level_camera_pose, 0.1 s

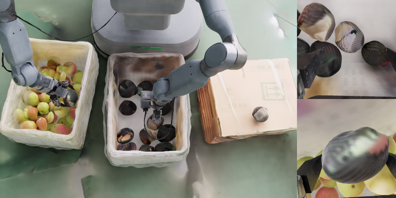R -342 1720 626, 49 87 -4, -35 16 -92, 85. L 61 1761 569, -11 99 -1, -2 1 100, 85. Camera 1924, 2 94 34, 100 -2 0
R415930406549587496465516408085 L515940392489599499498501600085

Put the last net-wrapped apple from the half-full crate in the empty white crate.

R418916405553585502470521407077 L512927395489599499498501600085
